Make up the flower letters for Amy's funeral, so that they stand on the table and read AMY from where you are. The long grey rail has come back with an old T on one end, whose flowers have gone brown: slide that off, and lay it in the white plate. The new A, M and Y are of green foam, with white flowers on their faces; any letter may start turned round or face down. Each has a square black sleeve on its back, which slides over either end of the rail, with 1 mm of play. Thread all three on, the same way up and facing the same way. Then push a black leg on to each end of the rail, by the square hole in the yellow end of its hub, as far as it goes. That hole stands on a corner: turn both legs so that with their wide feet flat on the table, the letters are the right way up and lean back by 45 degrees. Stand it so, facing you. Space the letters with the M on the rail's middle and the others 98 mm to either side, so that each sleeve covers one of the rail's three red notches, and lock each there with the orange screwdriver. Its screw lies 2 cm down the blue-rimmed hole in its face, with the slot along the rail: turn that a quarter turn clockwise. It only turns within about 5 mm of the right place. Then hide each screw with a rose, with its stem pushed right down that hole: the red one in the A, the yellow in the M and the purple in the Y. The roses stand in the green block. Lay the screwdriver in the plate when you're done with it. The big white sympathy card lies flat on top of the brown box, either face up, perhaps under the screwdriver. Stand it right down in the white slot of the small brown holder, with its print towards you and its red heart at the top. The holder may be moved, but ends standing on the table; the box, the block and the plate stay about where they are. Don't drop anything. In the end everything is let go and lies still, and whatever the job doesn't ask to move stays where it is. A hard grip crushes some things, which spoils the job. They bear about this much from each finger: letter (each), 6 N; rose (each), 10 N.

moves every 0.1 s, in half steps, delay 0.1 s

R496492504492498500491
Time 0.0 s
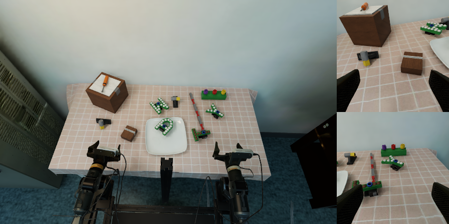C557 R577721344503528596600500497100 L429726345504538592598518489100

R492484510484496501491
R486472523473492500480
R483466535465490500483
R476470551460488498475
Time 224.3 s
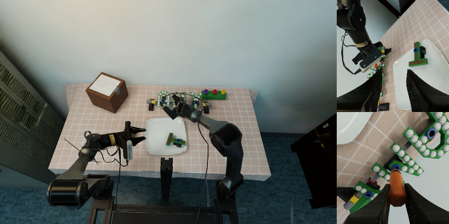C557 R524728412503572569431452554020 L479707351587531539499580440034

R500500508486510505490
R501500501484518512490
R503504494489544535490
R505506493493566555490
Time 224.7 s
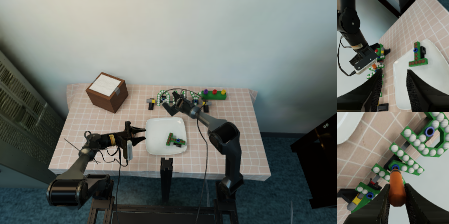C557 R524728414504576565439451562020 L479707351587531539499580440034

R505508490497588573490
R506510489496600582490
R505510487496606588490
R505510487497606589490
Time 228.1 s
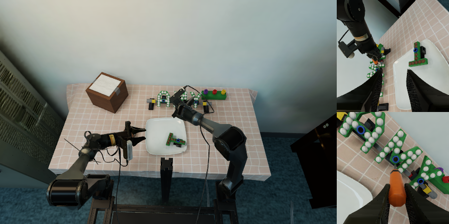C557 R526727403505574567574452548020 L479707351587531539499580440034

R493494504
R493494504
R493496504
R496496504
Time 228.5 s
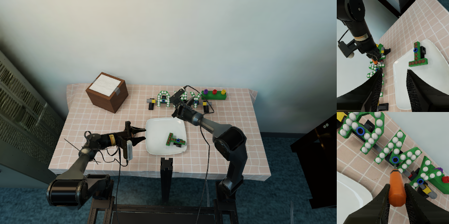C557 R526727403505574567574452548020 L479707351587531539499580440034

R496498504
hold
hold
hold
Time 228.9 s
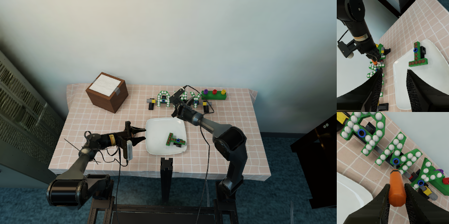C557 R525727403504574568573452548020 L479707351587531539499580440034

hold
R506498492502484485490
R512496484504470469490
R522496483504446442490
R527498489502428425490
R531500493500416411490
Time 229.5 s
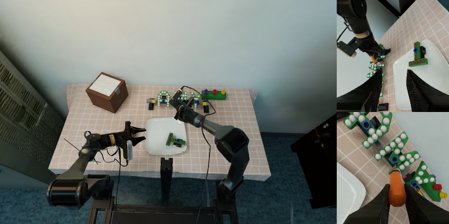C557 R528725401504571570546437562020 L479707351587531539499580440034

R534500496499412407490
R540500499497412405490
R541502500497412405490
R535506503497420414490
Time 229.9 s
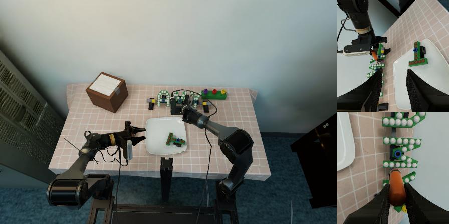C557 R533723402505570571475432569020 L479707351587531539499580440034

R528512507496430425490
R519518515497450446490
R513524520499468463490
R507532523498484480490
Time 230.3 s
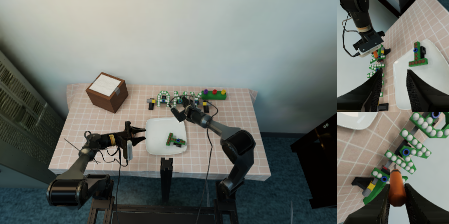C557 R536724405504569572433448553020 L479707351587531539499580440034

R506536524496492490490
R505528517497498494490
R505516512
R503512506
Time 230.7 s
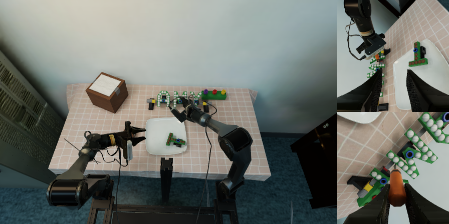C557 R536727407505569572430450552020 L479707351587531539499580440034

R504512504
R503512503
R503512503
R503512503
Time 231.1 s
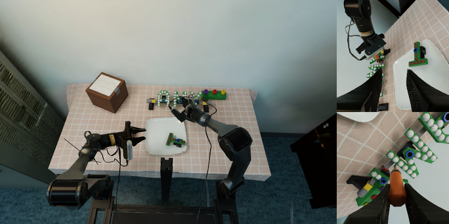C557 R536727408505569572430450552020 L479707351587531539499580440034

R503512500
R503510500
R504508499
R500502497
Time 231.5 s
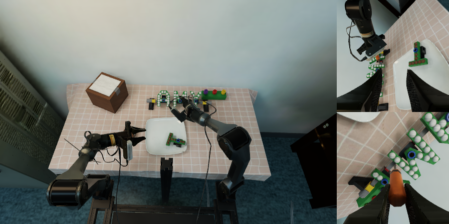C557 R536729408506570571430452553020 L479707351587531539499580440034

R500494497
R500494497
R500494497
R499494499
R499494499
R499494499
R501496499
hold
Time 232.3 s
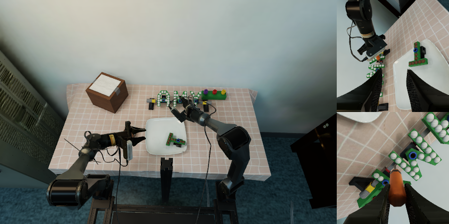C557 R536728408505570572430451553020 L479707351587531539499580440034

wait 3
R498504504
R500506508
R495508510500498503490
R488508511500496506490
R490508509
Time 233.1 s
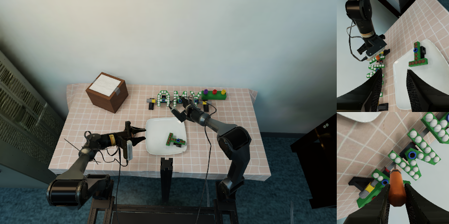C557 R536728409504570572430450552020 L479707351587531539499580440034

R493508507
R494506505
R494506505
R494508505
R494506505
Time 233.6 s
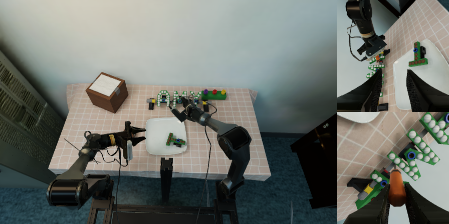C557 R536729409503570572430450552020 L479707351587531539499580440034

R494506505
R496502504
hold
hold
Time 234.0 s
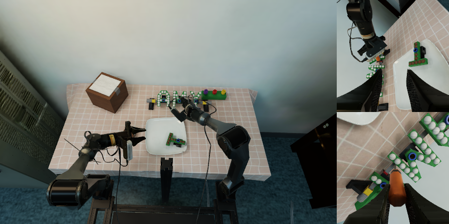C557 R535730409503570571430450551020 L479707351587531539499580440034

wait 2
R507488493
R513476485499500499490
R522460483494502497490
R531450483489502494490
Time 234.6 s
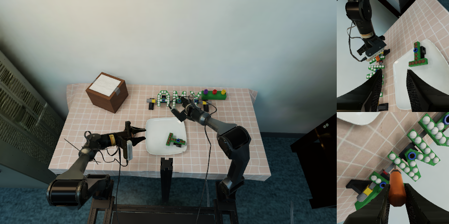C557 R535726408501571570430450551020 L479707351587531539499580440034

R546446485486504494490
R563446486483504494490
R571468492486502494490
R569488499492502494490
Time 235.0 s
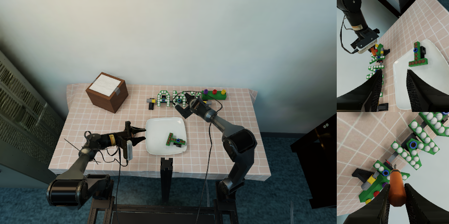C557 R544720408504576565430456556020 L479707351587531539499580440034

R546508506
R526516511
R511514506
R506514500
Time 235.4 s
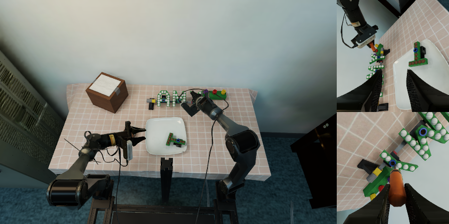C557 R548721409505576564430456557020 L479707351587531539499580440034

R506508497
R506506497
R507508496
R507508496
R506506497
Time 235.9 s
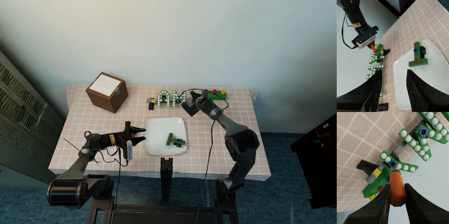C557 R548721409505576564431456557020 L479707351587531539499580440034

R503504497
R503502497
hold
hold
hold
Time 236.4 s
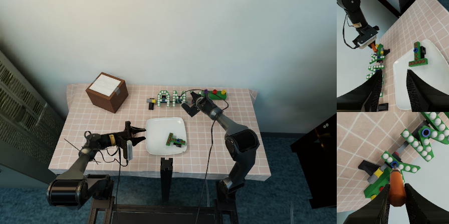C557 R549722409505577564430457557020 L479707351587531539499580440034

hold
R503504503500498500490
R507506507500496497490
R504506507
R500504506
R497502503
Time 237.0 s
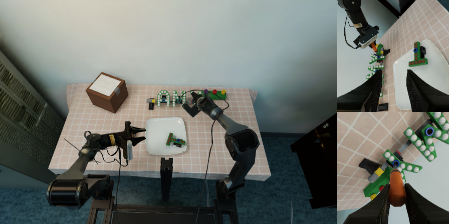C557 R550723410506577564428459556020 L479707351587531539499580440034

R497500503
R497500503
hold
hold
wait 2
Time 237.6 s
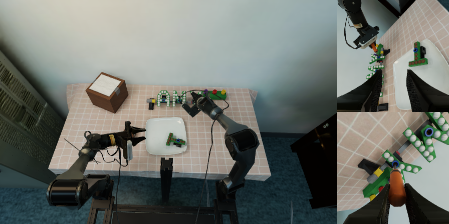C557 R549723410505577564428458556020 L479707351587531539499580440034

hold
R500504503500502503490
R501506507501504504490
R501508510501504504490
R501512510
R501508507
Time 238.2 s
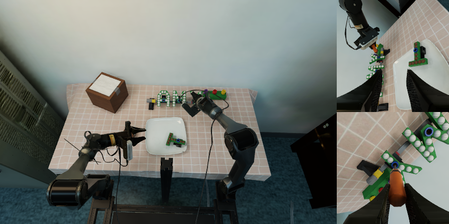C557 R549724411505577564430457556020 L479707351587531539499580440034

R501502504
hold
hold
hold
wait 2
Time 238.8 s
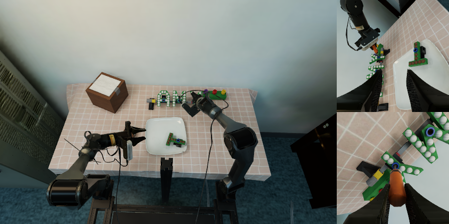C557 R549725412505577564430457557020 L479707351587531539499580440034

hold
R500502506501500501490
R501506510
R495508510501498504490
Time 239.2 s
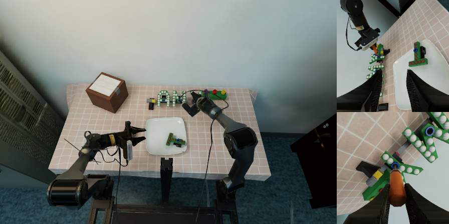C557 R550725412504576565430456557020 L479707351587531539499580440034

R490506507501496504490
R490502504
R491502502
R490500501
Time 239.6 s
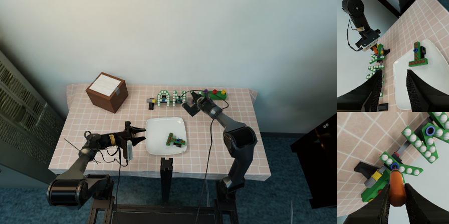C557 R549726413503576565430456556020 L479707351587531539499580440034

R492500500
R492500500
R492500500
R493500501
R493500501
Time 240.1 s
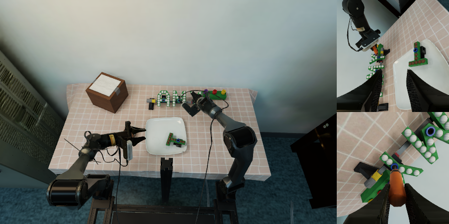C557 R549726413503576565430455556020 L479707351587531539499580440034

R494498500
R496498501
hold
hold
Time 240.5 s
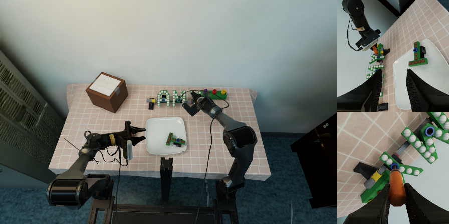C557 R549726413503576565430455556020 L479707351587531539499580440034

hold
R500502503
R500506506
R497508506500498503490
R494506505
R497504503
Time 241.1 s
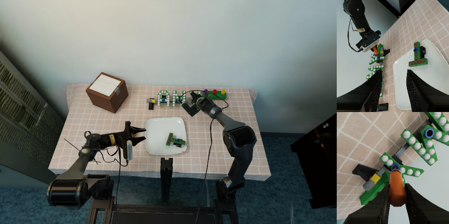C557 R548727414501576565430454555020 L479707351587531539499580440034

hold
R504500502
R504500502
R504500502
R504500502
hold
R508500500
R514502498499504496490
R511502498
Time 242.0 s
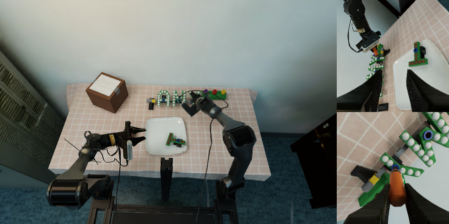C557 R548728414500576565430454555020 L479707351587531539499580440034

R510502496
R510502496
R510502496
R510502496
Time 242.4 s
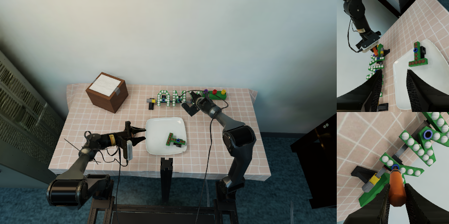C557 R548728414501576565431453555020 L479707351587531539499580440034

R510502496
R509502498
R509502498
R509502498
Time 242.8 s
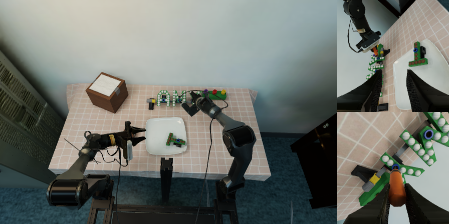C557 R548728414502576565430454555020 L479707351587531539499580440034

R506502497
R506502497
R504502499
R503502497
hold
R501502501497510508490
R501502504494518514490
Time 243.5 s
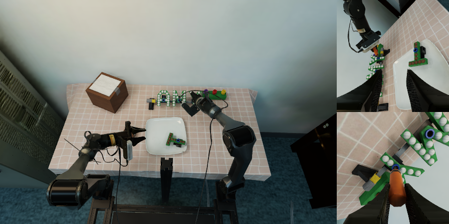C557 R549728414503576565432454557020 L479707351587531539499580440034

R503502503495544537490
R499504501497566557490
R497506500499586574490
R496506498499596582490
